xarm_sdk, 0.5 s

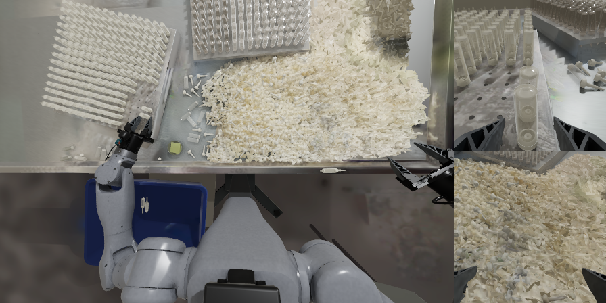R 258 -497 200, 70 40 -59, 51 -86 2, 82. L 402 387 76, 89 -26 -38, -28 -96 1, 40. Camera 293 1 713, -5 8 -100, -1 -100 -7
right.set_servo_cartesian([258.1, -496.8, 200.1, 178.3, -53.7, 31.8])
right.set_gripper_position(843)
left.set_servo_cartesian([402.4, 386.6, 76.4, 178.8, -67.8, -15.1])
left.set_gripper_position(408)

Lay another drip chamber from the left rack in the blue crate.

left.set_servo_cartesian([404.3, 386.1, 76.2, 179.9, -67.7, -16.2])
left.set_gripper_position(0)
